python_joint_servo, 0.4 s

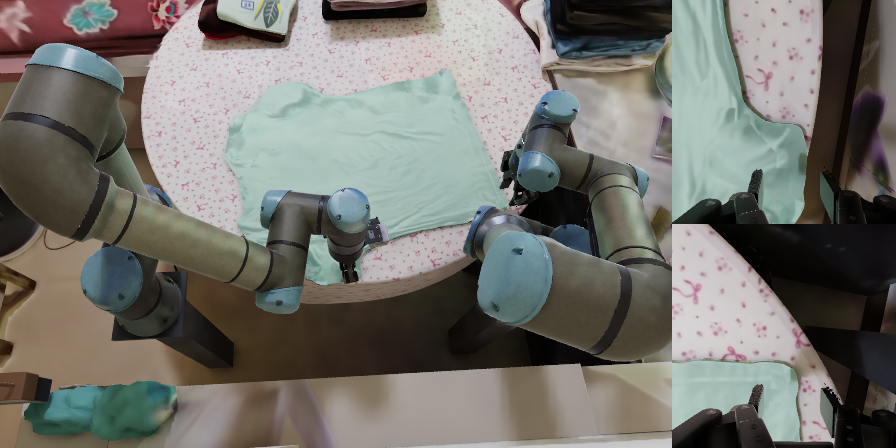R joints 65 -123 153 -116 -93 -124, 220 -427 70, -9 -1 -100, -98 -17 9, 50. L joints -10 -81 123 -132 -90 -199, 54 -5 71, 1 1 -100, -99 -16 -1, 49. Camera -315 28 1122, 41 -2 -91, -5 -100 -1
right.servo_j([1.136, -2.148, 2.669, -2.025, -1.616, -2.159])
right.gripper.move(0.050)
left.servo_j([-0.178, -1.421, 2.155, -2.300, -1.564, -3.471])
left.gripper.move(0.049)

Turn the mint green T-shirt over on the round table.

right.servo_j([1.137, -2.147, 2.676, -2.033, -1.617, -2.159])
left.servo_j([-0.180, -1.408, 2.151, -2.311, -1.565, -3.474])
left.gripper.move(0.050)
